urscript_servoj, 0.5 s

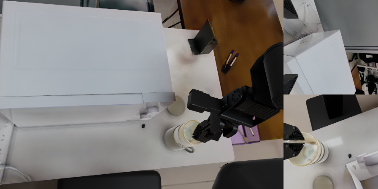R joints 56 -137 -56 -133 -115 64 -5, 241 -146 194, -17 4 -98, 96 -24 -17, 6. L joints 42 28 84 -148 40 68 -61, 265 450 343, 77 -29 -57, -34 -94 1, 108. Camera 123 218 849, 32 -25 -91, 1 -96 27
servoj([0.9720, -2.3993, -0.9777, -2.3146, -2.0052, 1.1226, -0.0828]) # right
rq_move(240) # right
servoj([0.7270, 0.4973, 1.4660, -2.5800, 0.7023, 1.1854, -1.0592]) # left
rq_move(0) # left

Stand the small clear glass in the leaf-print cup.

servoj([1.0580, -2.4173, -0.9412, -2.2984, -1.9453, 1.0725, -0.1155]) # right
rq_move(255) # right
